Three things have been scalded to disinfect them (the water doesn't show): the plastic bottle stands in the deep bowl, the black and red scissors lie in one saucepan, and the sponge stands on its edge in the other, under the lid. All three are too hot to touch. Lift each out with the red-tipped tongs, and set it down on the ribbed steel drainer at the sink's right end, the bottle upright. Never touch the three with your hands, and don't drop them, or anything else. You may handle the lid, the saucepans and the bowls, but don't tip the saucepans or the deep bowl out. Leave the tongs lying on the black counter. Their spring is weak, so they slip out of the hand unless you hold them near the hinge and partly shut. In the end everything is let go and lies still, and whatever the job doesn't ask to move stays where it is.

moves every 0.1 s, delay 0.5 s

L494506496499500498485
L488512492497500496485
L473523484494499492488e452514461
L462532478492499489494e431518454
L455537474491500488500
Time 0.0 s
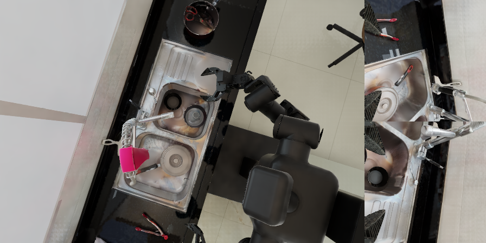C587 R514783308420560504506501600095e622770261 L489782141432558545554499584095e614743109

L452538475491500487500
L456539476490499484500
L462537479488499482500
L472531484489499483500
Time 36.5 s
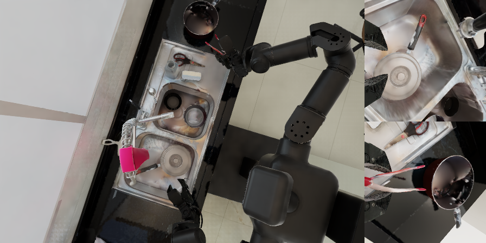C587 R552802361486579560589483543036e627697322 L487814187468585543580499561046e543752093

R518544535507512505500
R510538525506507503500
R505532515504503501500 Le496494496
R501524505e487522497 Le496494496
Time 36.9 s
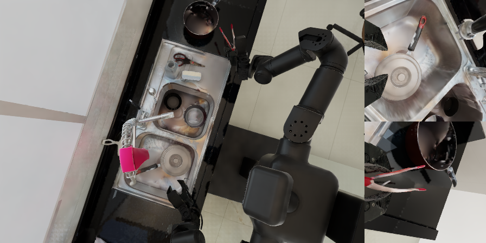C587 R565809375496565576599494510036e620704324 L487813186468585542580500561046e542750092

R499516501e496515497
R501509500
R502504499
R498500501
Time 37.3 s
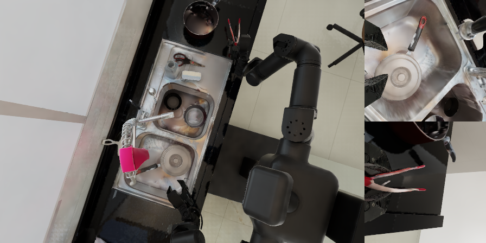C587 R572825386503559581600500496036e606715326 L487813187468585543579499561046e541750092

R498500501
R498499501
R498499501
R498499501
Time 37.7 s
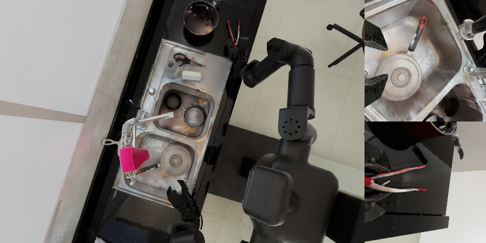C587 R572829386503559581600499496036e603720325 L487813186468585542579500561046e541749091

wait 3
R500500500500500500528
R500500500500500500528
R500500500500500500521
R500500500500500500508
hold
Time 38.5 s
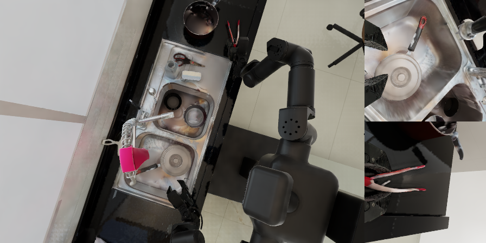C587 R572829386503559581600500496036e603720325 L487813186468585542579500561046e541749091

hold
hold
hold
R500491500
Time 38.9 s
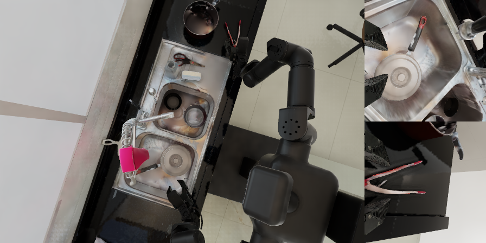C587 R572829386503559581600500496063e603720325 L487813186468585542579500561046e541749091

R500482500
R501466495
R502455489
R502457488
R502463489
R500475491
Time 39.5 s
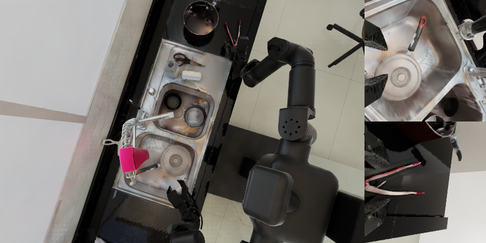C587 R571825386503558581600500497063e606717326 L487813186468585542579500561046e541749091

R500483494
R500493497
R500498499
hold
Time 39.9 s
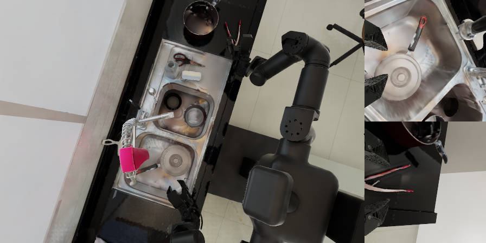C587 R571809381503558581600499497063e614708326 L487813186468585542579500561046e541749091

hold
hold
hold
hold
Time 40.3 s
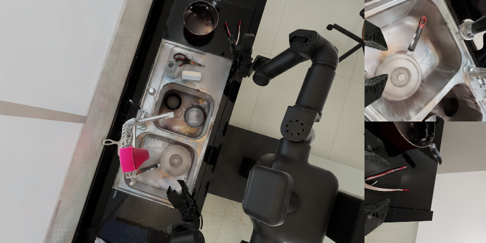C587 R571805380503558581600500496063e618704325 L487813186468585542579500561046e541749091

hold
hold
hold
hold
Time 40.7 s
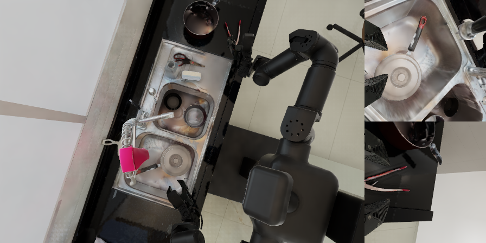C587 R571805380503558581600500496063e618704325 L487813186468585542579500561046e541749091

hold
hold
hold
hold
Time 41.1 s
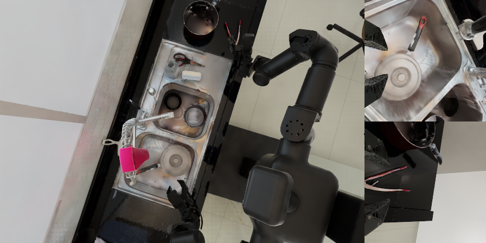C587 R571805380503558581600500496063e618704325 L487813186468585542579500561046e541749091

done
